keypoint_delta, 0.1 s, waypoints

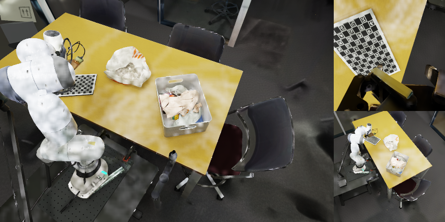R -637 931 815, -24 97 -4, -32 -12 -94, 83. Camera 1123, 1 84 54, 100 -2 0

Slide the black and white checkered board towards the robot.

R423540543452490504506500492
